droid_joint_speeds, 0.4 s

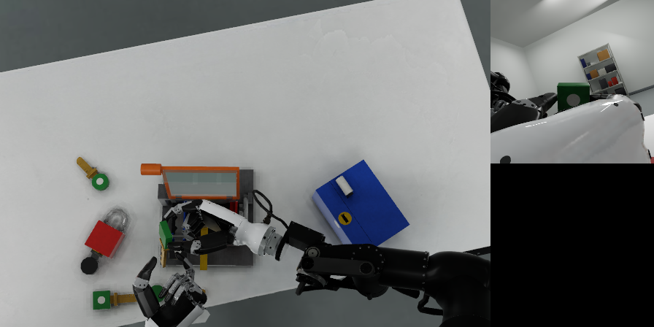R joints 37 -12 12 84 -29 -13 13, 346 112 225, -5 94 33, 92 17 -36, 35, tips -18 113 202, -19 173 220, -32 110 174, -53 115 167, -72 125 156. L joints 3 39 -34 -105 -84 -14 25, 306 123 225, 99 -5 12, 0 -93 -36, 33, tips 30 111 190, 33 180 200, 39 126 148, 60 131 142, 81 134 135. Camera 170 16 1276, 25 -6 -97, -24 -97 0

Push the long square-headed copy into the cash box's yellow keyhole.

[-0.09, 0.08, 0.06, 0.01, 0.10, -0.05, 0.01, 1.00, 0.000, 0.000, 0.000, 0.000, 0.000, 0.000, 0.000, 0.000, 0.000, 0.000, 0.000, 0.000, 0.000, 0.000, 0.000, 0.00, 0.00, 0.00, 0.00, 0.00, 0.00, 0.00, 0.64, 0.000, 0.000, 0.000, 0.000, 0.000, 0.000, 0.000, 0.000, 0.000, 0.000, 0.000, 0.000, 0.000, 0.000, 0.000]
